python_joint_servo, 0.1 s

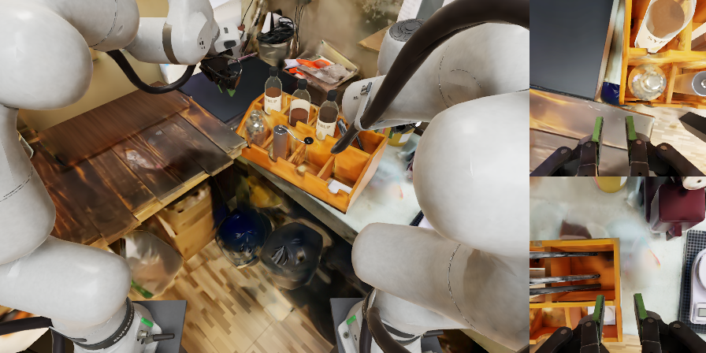R joints -21 -29 17 -157 -7 148 40, 441 -370 146, 31 -23 -92, -60 -80 0, 32. L joints -13 9 -7 -115 -5 144 20, 627 76 157, 30 -18 -94, -54 -84 -1, 24. Camera -202 -32 683, 66 -1 -75, -1 -100 0
right.servo_j([-0.368, -0.507, 0.297, -2.741, -0.128, 2.589, 0.702])
right.gripper.move(0.032)
left.servo_j([-0.224, 0.151, -0.118, -2.009, -0.095, 2.509, 0.347])
left.gripper.move(0.024)

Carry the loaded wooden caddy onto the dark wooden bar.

right.servo_j([-0.393, -0.467, 0.316, -2.735, -0.148, 2.619, 0.736])
left.servo_j([-0.230, 0.221, -0.129, -1.924, -0.094, 2.483, 0.374])
